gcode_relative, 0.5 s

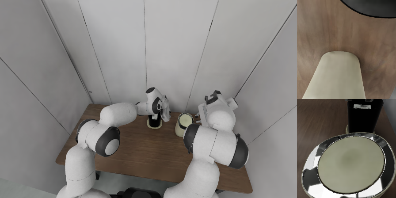R 507 -420 176, 7 65 -76, 100 -9 1, 31. L 549 -213 186, -6 -53 -84, 100 -9 -2, 29. Camera -74 -61 1019, 69 1 -73, 0 -100 -1

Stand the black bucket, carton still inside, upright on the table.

T1 G91 G1 X0.6 Y0.3 Z0.0 A0.0 B0.0 C0.0 S30.4
T2 G91 G1 X43.8 Y43.5 Z1.3 A13.6 B0.1 C-0.4 S29.8
